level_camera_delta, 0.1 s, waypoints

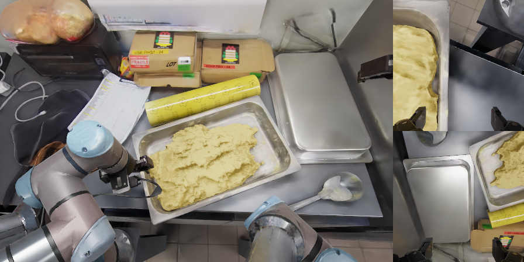R 372 345 286, 5 88 48, -100 2 7, 81. L -226 680 168, 0 100 0, -95 0 -32, 88. Camera 769, -2 90 44, 100 3 0

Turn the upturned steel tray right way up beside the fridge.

R510512507500506501494 L500520500499500500500
